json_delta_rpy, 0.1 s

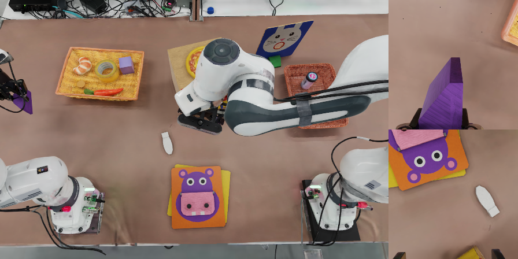R 205 9 314, -1 12 -99, 26 96 12, 84. L 369 751 179, -17 -7 -98, 29 -96 2, 36. Camera -98 23 1034, 35 0 -94, -1 -100 -1

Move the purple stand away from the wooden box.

{"right": {"position": {"x": -11.7, "y": 1.0, "z": -8.3}, "rotation": {"roll": -0.5, "pitch": -0.2, "yaw": 1.2}, "grip": 1.00}, "left": {"position": {"x": -5.5, "y": 10.9, "z": -6.9}, "rotation": {"roll": -0.1, "pitch": 0.1, "yaw": 0.1}, "grip": 0.00}}
